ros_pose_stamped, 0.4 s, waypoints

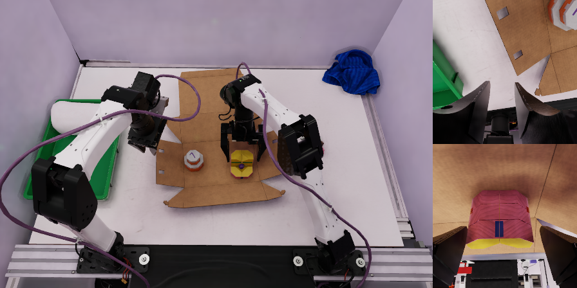R 318 -69 51, -25 -2 -97, 2 -100 1, 92. L 288 213 147, 24 -6 -97, -27 -96 0, 31. Camera -178 9 943, 52 1 -85, 1 -100 0
right_pose: {position: {x: 0.3176, y: -0.0695, z: 0.0510}, orientation: {x: 0.992, y: 0.007, z: -0.126, w: 0.008}}
right_gripper: {position: 0.0922}
left_pose: {position: {x: 0.2876, y: 0.2129, z: 0.1475}, orientation: {x: 0.983, y: -0.134, z: 0.122, w: 0.014}}
left_gripper: {position: 0.0312}

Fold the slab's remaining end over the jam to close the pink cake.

right_pose: {position: {x: 0.3171, y: -0.0663, z: 0.0566}, orientation: {x: 0.992, y: 0.011, z: -0.123, w: 0.005}}
right_gripper: {position: 0.0932}
left_pose: {position: {x: 0.2873, y: 0.2131, z: 0.1468}, orientation: {x: 0.984, y: -0.131, z: 0.120, w: 0.015}}
left_gripper: {position: 0.0324}
